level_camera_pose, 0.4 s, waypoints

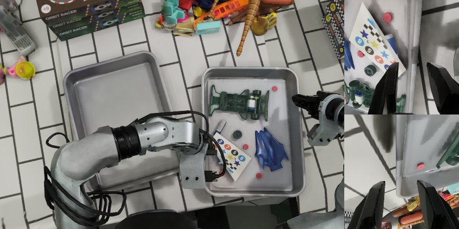R 313 728 176, -26 86 43, -96 -29 0, 34. L 71 731 50, 29 95 -10, -96 29 1, 33. Camera 779, 0 98 18, 100 0 0
R578682294474586543404471500034 L518683263529595490404529501033

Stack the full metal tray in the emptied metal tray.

R577686294474586544404470501034 L519687262529595490404529501032
